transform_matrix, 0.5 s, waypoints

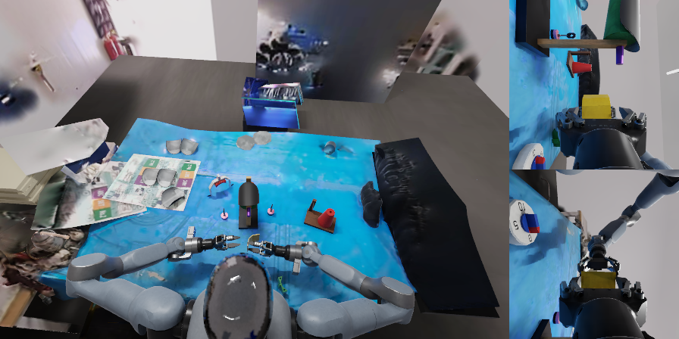R 328 -2 167, 9 100 -2, 2 2 100, 71. L 348 45 171, 17 -99 0, 0 0 100, 85. Camera -56 -20 1242, 62 1 -79, 6 -100 3
right matrix: -0.995 0.023 0.094 0.328 0.094 0.015 0.995 -0.002 0.021 1.000 -0.017 0.167; gripper: 0.071
left matrix: 0.985 0.002 0.171 0.348 0.171 -0.001 -0.985 0.045 -0.002 1.000 -0.001 0.171; gripper: 0.085

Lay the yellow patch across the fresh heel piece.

right matrix: -0.996 0.000 0.094 0.328 0.094 -0.002 0.996 0.002 0.000 1.000 0.002 0.170; gripper: 0.060
left matrix: 0.985 0.003 0.171 0.348 0.171 0.001 -0.985 0.045 -0.003 1.000 0.001 0.171; gripper: 0.086
